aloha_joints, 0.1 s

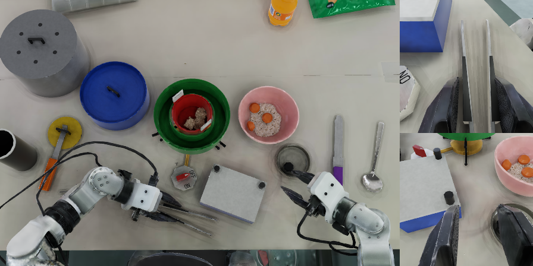R joints -1 -62 -1 -4 43 8 54, 261 -183 88, 48 76 -44, 85 -52 3, 33. L joints -32 55 -51 12 -30 -20 -64, 185 50 11, -22 -86 -46, -97 25 0, 28. Camera 93 -16 923, 29 3 -96, 10 -99 0
[-0.556, 0.967, -0.890, 0.213, -0.531, -0.346, -1.116, 0.34, -0.014, -1.083, -0.020, -0.076, 0.755, 0.146, 0.948, 0.41]

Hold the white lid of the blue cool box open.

[-0.556, 0.967, -0.890, 0.213, -0.531, -0.346, -1.116, 0.32, -0.068, -1.097, 0.023, -0.058, 0.731, 0.143, 1.021, 0.42]
